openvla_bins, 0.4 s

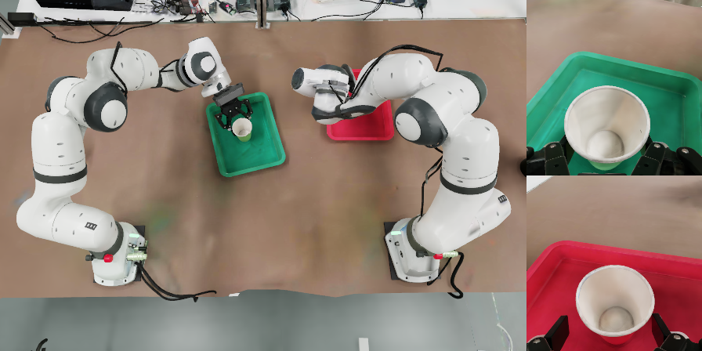R 367 -302 1343, 73 4 68, 25 91 -32, 88. L -82 -177 1309, 40 82 42, -84 51 -18, 68. Camera 1245, -2 -32 -95

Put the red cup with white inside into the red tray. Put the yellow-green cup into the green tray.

102 121 87 128 128 128 255 127 129 131 127 128 129 254
